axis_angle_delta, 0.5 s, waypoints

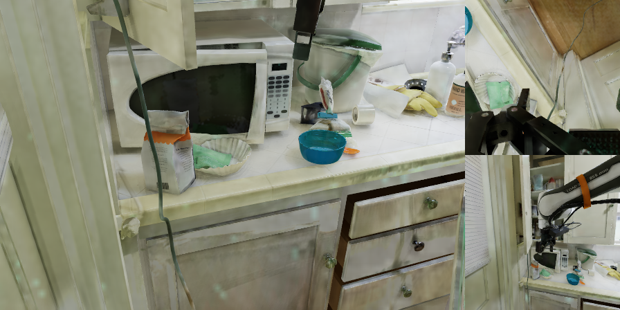R 371 129 366, 13 -9 -99, -25 96 -12, 88. Camera 178 677 520, 43 -75 -50, -87 -49 0

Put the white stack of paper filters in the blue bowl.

position: 2.5 -1.6 -3.7; rotation: -0.93 -0.26 0.25 7.5; gripper: 7.6
